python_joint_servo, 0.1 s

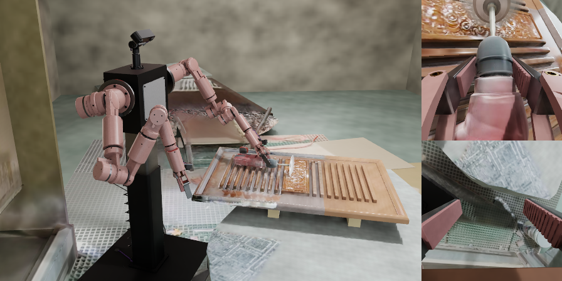R joints -73 54 121 -129 56 135 -15, 387 -441 1043, 30 2 -95, 61 -77 18, 81. L joints -115 -81 144 -93 8 59 -80, 585 155 957, 67 -32 -67, -12 -94 33, 45. Camera 924 -1683 1754, -31 88 -34, 94 34 0
right.servo_j([-1.276, 0.945, 2.114, -2.255, 0.981, 2.361, -0.266])
right.gripper.move(0.081)
left.servo_j([-2.006, -1.408, 2.515, -1.627, 0.131, 1.034, -1.397])
left.gripper.move(0.045)

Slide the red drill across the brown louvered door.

left.servo_j([-2.017, -1.455, 2.505, -1.594, 0.142, 1.040, -1.397])
left.gripper.move(0.000)
